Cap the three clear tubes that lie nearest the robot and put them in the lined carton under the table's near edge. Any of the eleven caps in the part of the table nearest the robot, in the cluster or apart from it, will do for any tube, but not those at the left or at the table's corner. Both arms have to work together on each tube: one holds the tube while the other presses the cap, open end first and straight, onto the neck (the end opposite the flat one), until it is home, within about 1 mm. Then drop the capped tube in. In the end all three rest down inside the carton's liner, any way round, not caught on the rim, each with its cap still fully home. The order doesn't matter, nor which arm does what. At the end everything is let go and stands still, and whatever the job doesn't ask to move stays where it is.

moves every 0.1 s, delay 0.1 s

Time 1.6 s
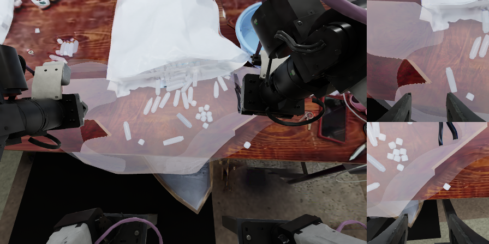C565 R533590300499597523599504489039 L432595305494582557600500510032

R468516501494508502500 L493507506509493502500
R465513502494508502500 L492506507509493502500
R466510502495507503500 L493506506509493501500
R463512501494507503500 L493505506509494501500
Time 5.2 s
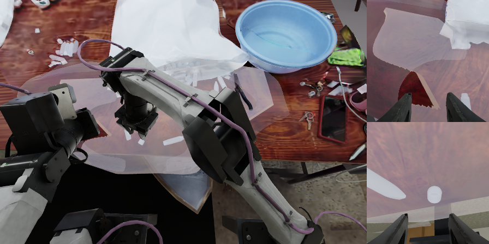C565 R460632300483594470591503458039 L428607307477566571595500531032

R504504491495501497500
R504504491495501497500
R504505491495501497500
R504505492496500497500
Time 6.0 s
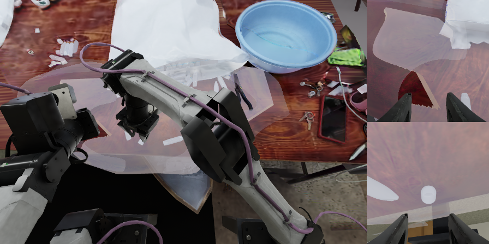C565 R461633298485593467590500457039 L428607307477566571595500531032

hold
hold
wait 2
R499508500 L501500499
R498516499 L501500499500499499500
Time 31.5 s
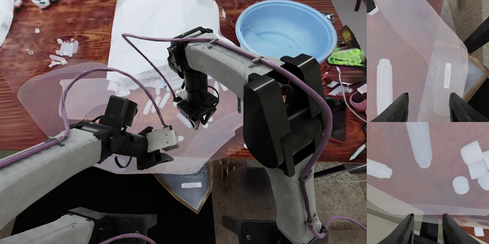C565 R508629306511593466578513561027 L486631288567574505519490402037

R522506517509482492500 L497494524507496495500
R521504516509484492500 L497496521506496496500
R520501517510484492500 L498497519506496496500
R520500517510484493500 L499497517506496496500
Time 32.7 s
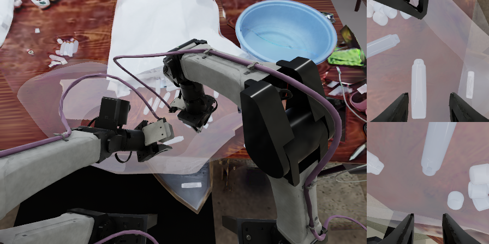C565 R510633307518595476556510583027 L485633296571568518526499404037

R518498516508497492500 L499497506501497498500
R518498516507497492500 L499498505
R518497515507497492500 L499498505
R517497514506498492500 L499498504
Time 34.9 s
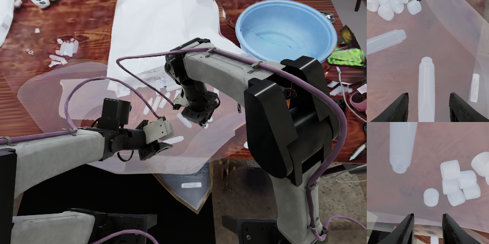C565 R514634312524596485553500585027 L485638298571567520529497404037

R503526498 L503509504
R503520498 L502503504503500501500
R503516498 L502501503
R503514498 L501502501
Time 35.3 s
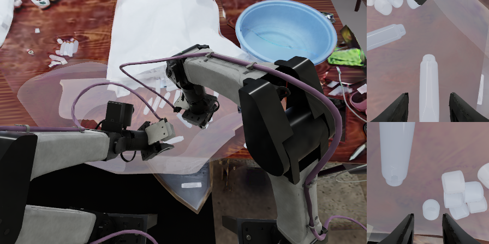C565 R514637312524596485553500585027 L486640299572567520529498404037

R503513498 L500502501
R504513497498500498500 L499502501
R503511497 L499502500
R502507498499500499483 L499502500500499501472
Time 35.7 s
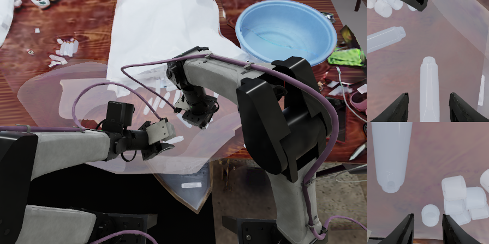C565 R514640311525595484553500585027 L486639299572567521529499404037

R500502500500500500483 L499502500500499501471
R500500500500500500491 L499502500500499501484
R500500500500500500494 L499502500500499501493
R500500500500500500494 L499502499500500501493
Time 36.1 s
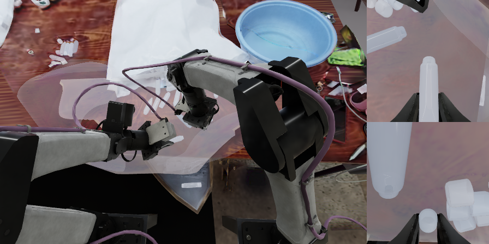C565 R514641311525595484553501585016 L486640299571567521529499404017

R500500500500500500494 L499502499500500501493
R500492500 L499496499
R500484500 L499491499
R501473499500508500490 L501478497499498501490
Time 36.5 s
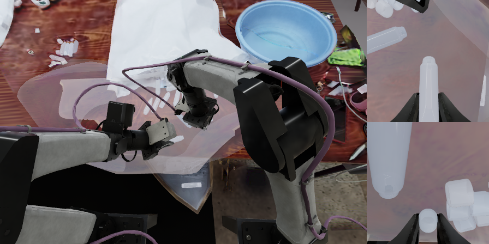C565 R515640311525595483553501585016 L486640299571567521529499404017

R502462498500515500490 L504465496500497500490
R503458495501522500490 L513457492501494499490
R505457491500527500490 L519458489501491498490
R506458484500530501490 L520469486499488498490
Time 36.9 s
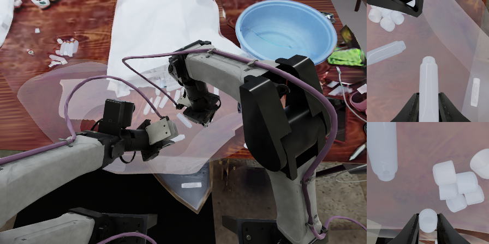C565 R516634311524595479565500576016 L490628297570567526532503405017

R505458482501531501490 L516481486496484499490
R503464482502531501490 L512490489495482499490
R501472482501531501490 L511490494497481499490
R500481484500532500490 L510490498499481498490
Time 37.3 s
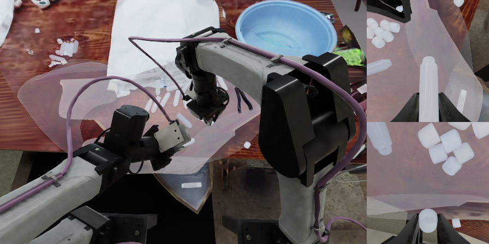C565 R517626308517595475583500556016 L496625290566569530542500409017

R499485486500532500490 L511487502501481497490
R498485488500533501490 L511487504502480497490
R497484490501532501490 L512486505503480496490
R495484492502532502490 L511486506503480496490
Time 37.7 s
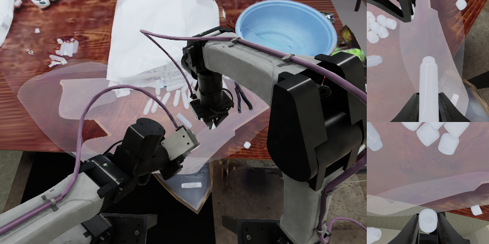C565 R518626304511594469596499529016 L500625286560570538554499416017

R494485493503532502490 L510486507503480496490
R493486494503532502490 L509486509503480495490
R493486496503532502490 L510485510504481495490
R493487499503524502490 L507485512504484495490
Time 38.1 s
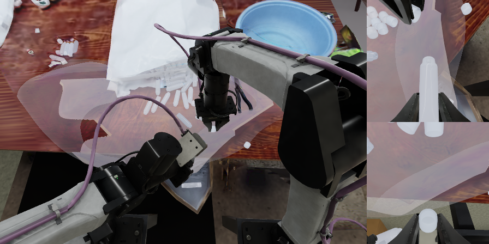C565 R518625302502594467600498501016 L503625284554571546565499424017

R493488500503525502490 L508485513504485495490
R493488499503526501490 L510482514505484494490
R493488498503529501490 L513481513505484494490
R493487499504531502490 L513480514505483494490
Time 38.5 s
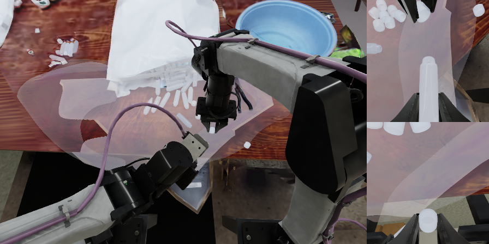C565 R517625301496594467598496479016 L504626284547572552574501432017

R493487500504531502490 L511480516505485494490
R493488501504531502490 L509482516504487494490
R492489502504525502490 L507484514504490495490
R492489502503519502490 L507485511504493495490
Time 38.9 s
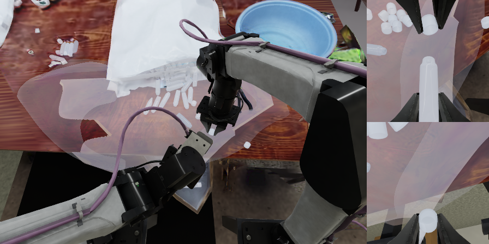C565 R517625300489595470589496454016 L505625286541571558581501441017

R493489503503512502490 L507484509504496495490
R495489503503508502490 L507484509503497495490
R496489502503505502490 L507484508503498495490
R497489501503504502490 L508484508504498496490
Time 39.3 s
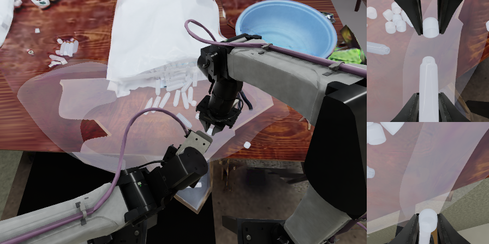C565 R516625300486595472585496447016 L506625287541570559582500443017

R497488501503503502490 L506487507503499496490
R498490501503502502490 L504491505502499497490
R498494500 L502495503
L502496501
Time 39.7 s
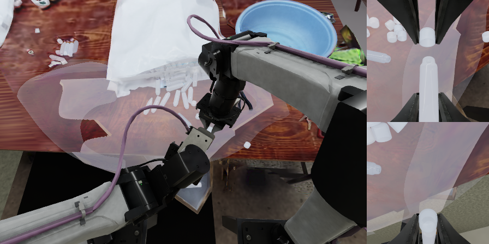C565 R515622300484595475583500444016 L507622288542568561583500444017

L501497500
L501498500
hold
hold
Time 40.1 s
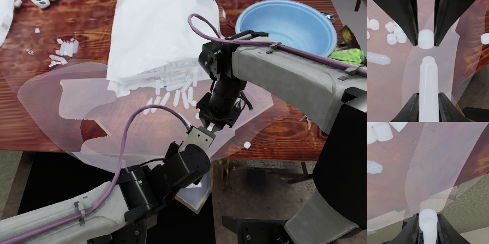C565 R515622300484595475583500444016 L507622288542567561583499444017

hold
R499503496
R499505493
R497504492
R494500493
R492498490
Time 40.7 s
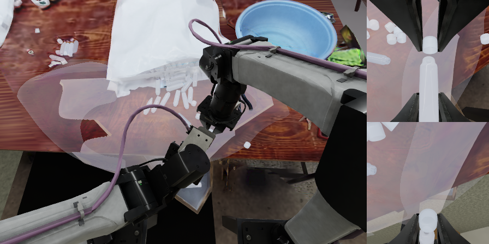C565 R515623299484596475583500444016 L507622288542567561583499444017

R491499487
R493500488
R493500490
R494500490
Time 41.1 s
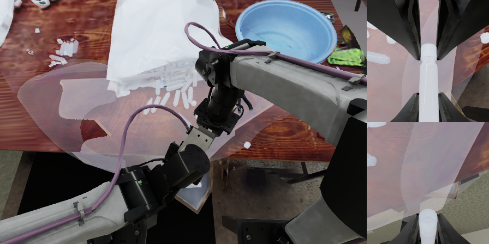C565 R513623296483596476583500444016 L507622288542568561583499444017

R493500489
R494500490
R494500491 L501498501
R495500491 L501498501
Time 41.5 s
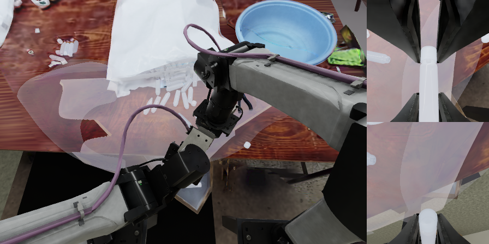C565 R513623296484596477582501443016 L507622288542568560583499444017

R495500491 L501498501
R495499491497499500490 L501498501
R496499493497499500490 L501498501
R498499496497499500490 L501498501
R499499497497499500490 L501498501
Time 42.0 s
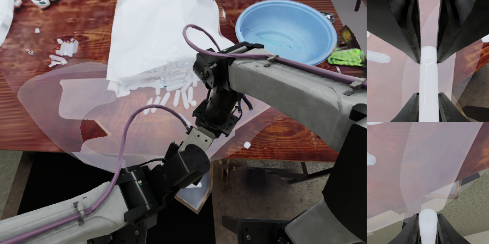C565 R513623296484596478582500443016 L507622288542568560583499444017

R499499497497499500490 L501498501
R499499497497499501490 L501498501
R499499497497499500490 L501498501
R499499497497499500490 L501498501
R499499497497499500490 L501498501
R499501497497499501490
R499502497
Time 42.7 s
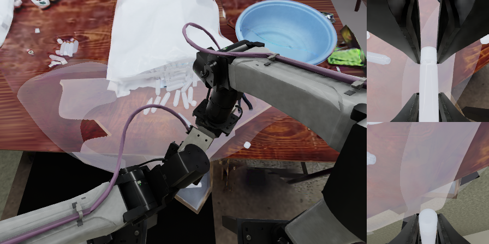C565 R513622296485596477582499443016 L507621288542567561583499444017

R498502497
R499502498
R499502498
R499502498
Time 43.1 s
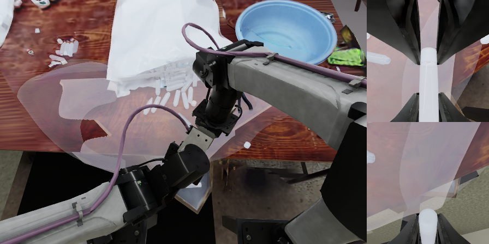C565 R513623296484596476583499444016 L507622288542567561583499444017

R499501498
hold
R498501496
R496501493
R494501491
R495501491
R495500492 L501499501
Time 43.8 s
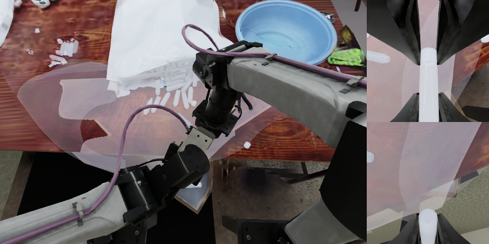C565 R512623295484596475583499444016 L507622288542568560582499443017

R495499492 L502498502
R495498492 L502498502
R495498492 L502498502
R495498492 L502497502
R496498492 L502497502
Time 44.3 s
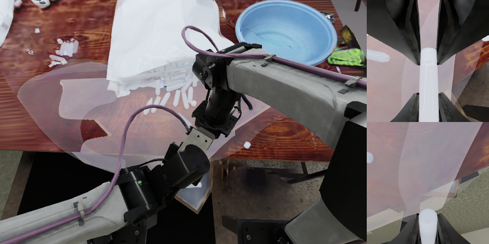C565 R512624295484596475582499443016 L507622288542568560582499443017

R496497492 L502496502
R496497493 L502496502
R498497495 L502496502
R499497498 L502496502
R501497499 L502496502
R500497499 L502496502
R500497499 L502496502
R500497499 L502496502
R500497499 L502496502
R500496499 L502496502
R500497499 L502496501
R500497499 L502496501
R501497498 L502497501
R501497498 L502497501
R501497498 L502497501
R501497498 L502497501
R500498498 L502497501
R500498498 L502497501
R500498498 L502497501
R500498498 L502497501
R500498498 L502497501
R498498494 L502497501
R496498492 L502498500
R494498489 L502497500
R494498489 L502498500
R495498489 L502497500
R495498489 L502497500
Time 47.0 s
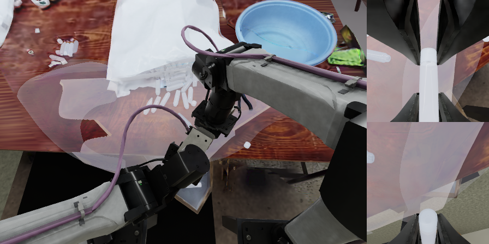C565 R512623295484596476583500444016 L507622288541568560583499444017

R495498489 L502497501
R495498489 L502497501
R495498489 L502497501
R495498489 L502497501
R495498489 L502497501
R495498489 L502497501
R497498492 L502497501
R499498494 L502497501
R500497497 L502497501
R500497498 L502497501
R500497497 L502497501
R500498497 L502497501
R500498497 L502497500
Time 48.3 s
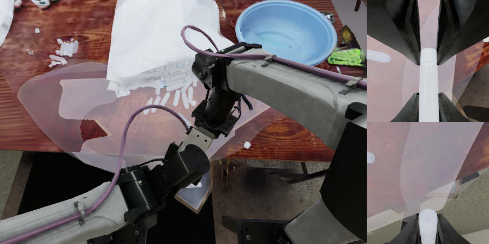C565 R512623296484596476583500444016 L507622288542568561583499444017

R500498497 L502497500
R500498497 L502498500
R500498497 L502497500
R500498497 L502497500
R500498497 L502498500
R500498497 L502498500
R500498497 L502498500
R500498496 L502498500
R500498497 L502498500
R500499497 L502498500
R497499492496500501490 L502498500
R494499487494500503490 L502498500
R492499485494500503490 L501498500
R491499483493500504490 L502498500
R491499484493500504490 L502498500
R491499484493500504490 L502498500
R491499484493500504490 L502498500
R491499484493500504490 L502498500
R492499484493500504490 L502498500
R492499483493500504490 L502498500
R494499486494500503490 L502498500
R495499489495500502490 L502498500
R497499492495500502490 L502498500
R499499494496500501490 L502498500
R500499496497500501490 L502498500
R501499498 L502498500
R501499498 L502498500
R501499498 L501498500
R500500497
R500500497
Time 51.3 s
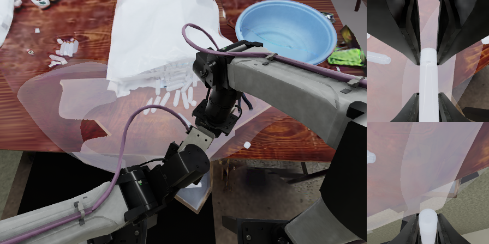C565 R513623296484596476583500444016 L507622288542567561583499444017

R500501497
R499501497
R500501497
R499500497
R499500498
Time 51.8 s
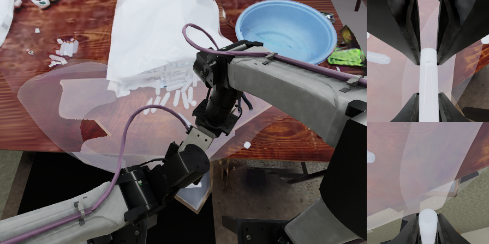C565 R513623296484595475583500444016 L507622288542567561583499444017

R499500498
hold
hold
hold
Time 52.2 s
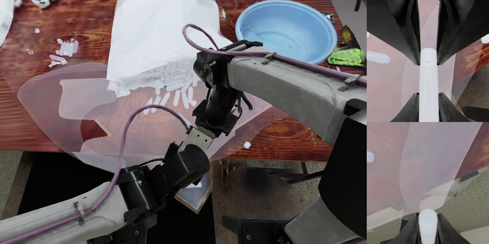C565 R512623296483595474583499444016 L507622288542568560583499444017

R501500500500500500514
R502500501500500500509
R503500504500500499506
R510503516506500496500 L490517494497500507490
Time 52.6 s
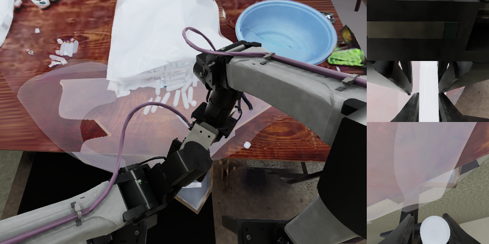C565 R511622292480593468583499444025 L510617290546562563582496443017

R509504517507500496500 L489519494496500507490
R509503517508501496500 L489519494496499507490
R509502518508501496500 L489519494496499507490
R509502518508501496500 L489518494496499507490
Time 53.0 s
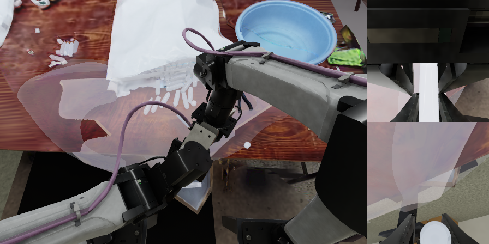C565 R511623292480592467583498445025 L510617290546563563582496443017

R509502518508501496485 L490518494496500506490
R510502519509501495485 L492515494497500506490
R510502519510500495492 L494512495497500504490
R510502519510500495494 L494512495497500504490
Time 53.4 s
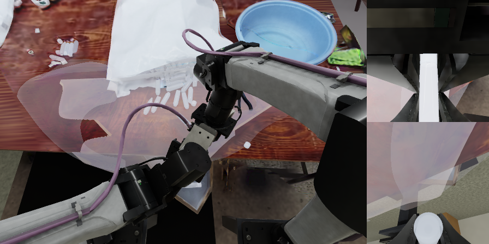C565 R511623292479592466583498444016 L509618290544564563583498444017

R509502518509500495494 L493511496497500504490
R509501517509501495494 L494511495497501504490
R506501512508501496490 L494511494497501504490
R503501509507500496490 L495509494497501504490
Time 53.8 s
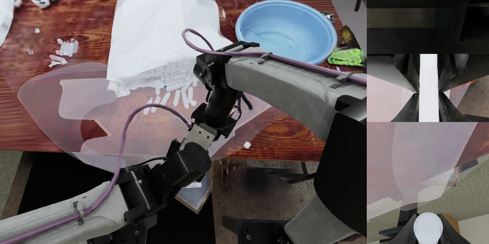C565 R511623292479592466583498445016 L509619290544563564583498444017

R503501506507500496490 L495509495497501504490
R502501504506500496490 L494509495497501504490
R501501502505501497490 L495508495497501503490
R502500502505501497490 L496508495497501503490
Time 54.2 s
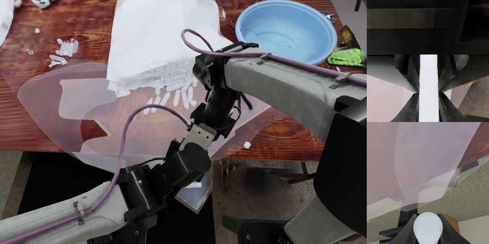C565 R510623292479592467583499445016 L508619290543563564583499445017

R503500502505501497490 L496507496497501503490
R503499503505501497490 L497505496497501502490
R504498504505501497490 L498505496498501502490
R506497507506501496490 L499504496
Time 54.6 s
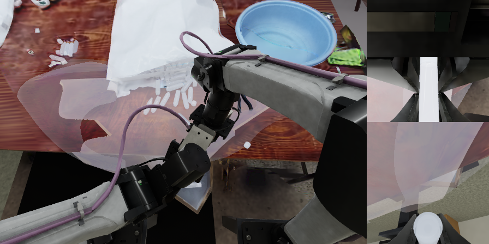C565 R510624292479592467583499445016 L508620290543564563583499445017

R508497510506501496490 L499504497
R509497512507501496490 L498504498
R509497512507501496490 L498504498
R509497512507501496490 L498504498
R509497511507501496490 L498504498
R509497511507501496490 L498504498
R509497511507501496490 L498504498
R510497511506501495490 L499504498
R510497511506501495490 L499504498
R509497511507501496490 L499504498
R509497512507501496490 L498504498
R509497512507501496490 L498504498
R509497511507501496490 L498504498
R509497511507501496490 L498504498
R509497511507501496490 L498504498
R511497512507501495519 L499503498
R512496512508501495519 L499503497
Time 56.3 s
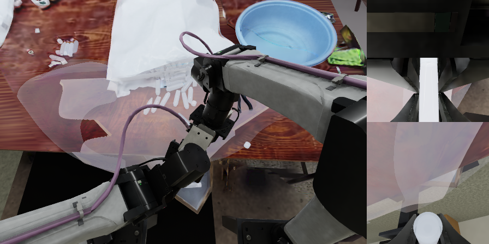C565 R510624292480593468583499445020 L508620289543565563583499445017

R514491516507501495514 L499502498
R510486510 L514480511506499492490
R514480509499499499500 L524468518510499486490
R523478507498498498500 L525467518510499485490
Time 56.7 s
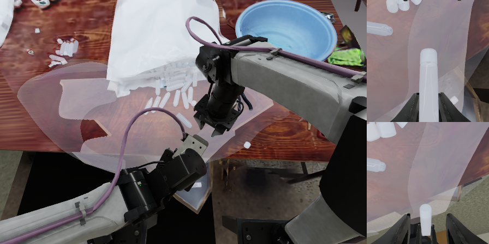C565 R514620302483597481581503442034 L501629284534577554582505443017

R532488495502498493500 L522470513510499485490
R536497484506498489500 L517475507509499487490
R535505474511497486500 L511485495508499489490
R534509476515498485500 L506495483507498490490
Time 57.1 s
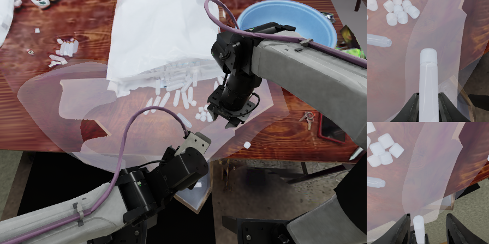C565 R526617302492599490581501441034 L504625284538573557582502442017

R531514482518498484500 L503503475505497492490
R528517486519499484500 L503504474504496492490
R523518490520499484500 L505501479504494491490
R521517493521500484500 L504501480503494492490
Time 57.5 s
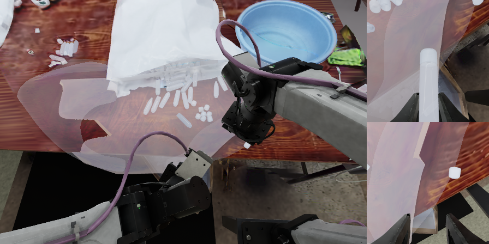C565 R537621296508599510581499441034 L505629273541572557579503439017

R517516496522501484500 L502502484503493492490
R516516497523501484500 L502504485503493493490
R513515499523502484500 L500507488502493494490
R511513501522502485500 L500507491502493494490
